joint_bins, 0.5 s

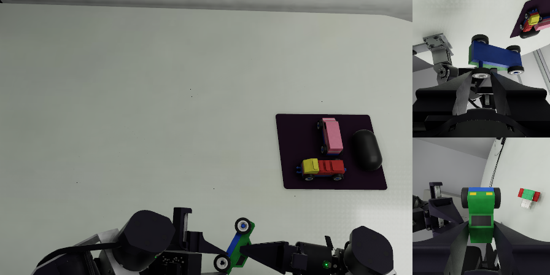R joints 25 57 11 37 -56 -112, 160 -52 209, 14 99 -9, 24 -12 -96, 31. L joints -57 61 50 -28 17 32, 131 -7 239, 15 -79 -59, 97 0 25, 27. Camera 23 16 885, 46 2 -89, 5 -100 1

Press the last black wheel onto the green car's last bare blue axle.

129 127 128 127 129 128 49 134 128 114 141 133 132 40
